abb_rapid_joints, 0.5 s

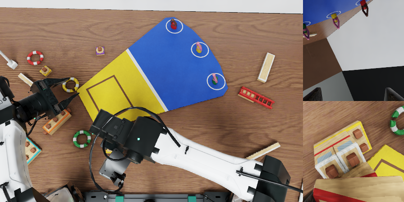R joints 67 100 88 -60 -1 -91, 158 107 165, 13 27 -95, 37 88 30, 63. L joints 28 74 50 -34 65 -100, 310 250 216, 64 -68 -36, 77 52 38, 47. Camera 15 40 893, 36 -3 -93, 0 -100 3
T_ROB_R: MoveAbsJ [66.6,99.7,87.7,-60.2,-0.7,-90.9], vmax, fine, tool0;
T_ROB_R: g_MoveTo 63.2;
T_ROB_L: MoveAbsJ [28.4,73.8,49.7,-34.4,65.2,-100.0], vmax, fine, tool0;
T_ROB_L: g_MoveTo 47.3;

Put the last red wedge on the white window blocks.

T_ROB_R: MoveAbsJ [72.1,105.6,89.2,-62.5,13.8,-109.0], vmax, fine, tool0;
T_ROB_R: g_MoveTo 22.1;
T_ROB_L: MoveAbsJ [28.3,74.1,49.1,-34.5,64.6,-100.7], vmax, fine, tool0;
T_ROB_L: g_MoveTo 48.6;
